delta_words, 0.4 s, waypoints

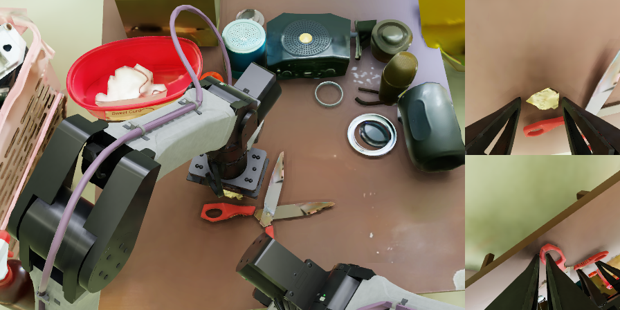R 43 817 167, -19 93 31, -85 -31 42, 9. L -33 820 329, 0 100 0, 95 0 -30, 58. Camera 833, -3 91 42, 100 4 0

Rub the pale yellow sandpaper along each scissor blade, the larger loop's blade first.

R right 0 tipaway 0 close 9 L down 2 near 2 tipaway 0 close 10
